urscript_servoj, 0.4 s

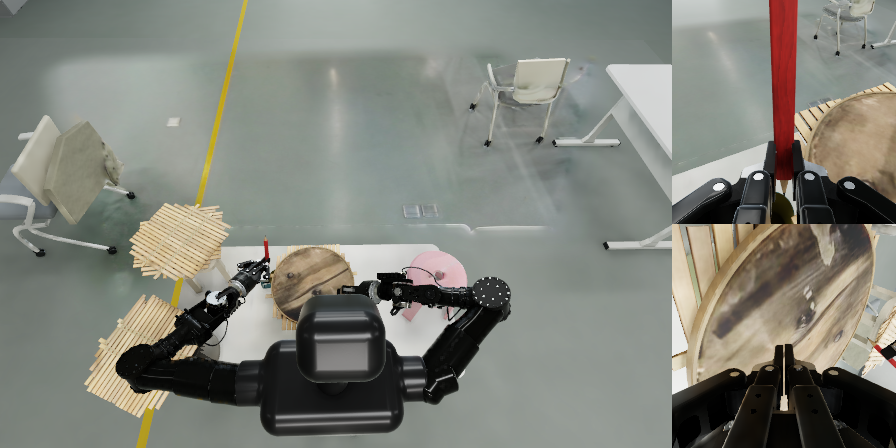R joints 88 -48 -12 120 -24 -1 -19, 308 -38 324, 28 67 -69, -8 73 68, 3. L joints -24 63 -46 -114 -81 10 -10, 423 228 339, 80 -43 -41, -44 -89 8, 13. Camera -95 5 1431, 52 -3 -85, -2 -100 2
servoj([1.5353, -0.8300, -0.2167, 2.1003, -0.4184, -0.0151, -0.3378]) # right
rq_move(245) # right
servoj([-0.4112, 1.0992, -0.8058, -1.9934, -1.4189, 0.1757, -0.1769]) # left
rq_move(217) # left

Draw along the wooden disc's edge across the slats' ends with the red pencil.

servoj([1.5027, -0.8127, -0.2156, 2.1096, -0.4270, -0.1074, -0.3287]) # right
rq_move(240) # right
servoj([-0.4297, 1.1173, -0.7231, -1.9438, -1.0890, 0.1421, -0.0785]) # left
rq_move(255) # left
